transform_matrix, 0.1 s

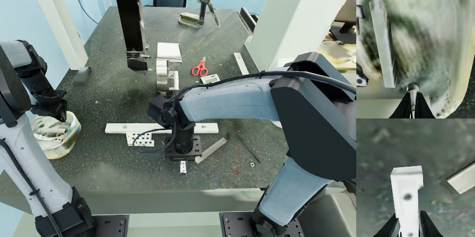R 184 -28 38, -4 -4 -100, 1 -100 4, 18. L 341 394 67, -2 -1 -100, 100 -6 -2, 7. Camera -84 5 559, 65 -3 -76, -3 -100 2
right matrix: 0.999 0.009 -0.039 0.184 0.008 -0.999 -0.039 -0.028 -0.039 0.039 -0.998 0.038; gripper: 0.018
left matrix: 0.062 0.998 -0.017 0.341 0.998 -0.062 -0.011 0.394 -0.012 -0.016 -1.000 0.067; gripper: 0.007

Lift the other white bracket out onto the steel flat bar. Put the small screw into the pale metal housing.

right matrix: 1.000 -0.004 -0.011 0.186 -0.004 -1.000 -0.030 -0.026 -0.011 0.030 -0.999 0.023; gripper: 0.000
left matrix: 0.055 0.998 -0.005 0.343 0.998 -0.055 -0.010 0.400 -0.010 -0.004 -1.000 0.055; gripper: 0.000
